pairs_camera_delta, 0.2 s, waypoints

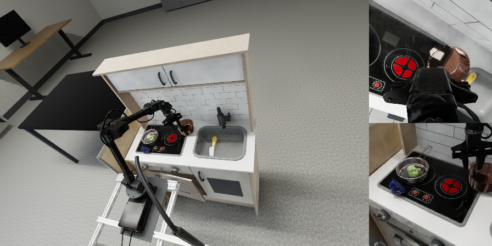R -43 7 979, 40 57 71, 88 -45 -14, 26. Camera 766, -32 -62 -72

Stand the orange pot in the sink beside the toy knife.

position x=+7 y=+17 z=+14 rotation rx=-1.1 ry=-0.2 rz=+0.8 grip=-1
